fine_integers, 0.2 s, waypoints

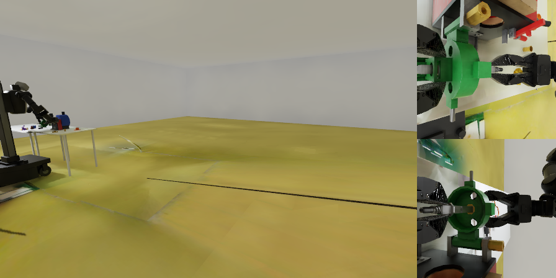R 312 -87 122, 5 97 -25, 100 -6 0, 14. L 318 26 125, -5 -71 -71, -100 6 0, 38. Camera -1644 -3842 562, 90 38 -21, 39 -92 0
31156,-8689,12195,-14448,-13605,-11092,1407,31784,2565,12476,16989,-18030,6980,3794

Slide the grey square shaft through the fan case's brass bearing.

31253,-6779,12203,-14426,-13603,-11099,1136,31764,2581,12453,16999,-18028,6959,0
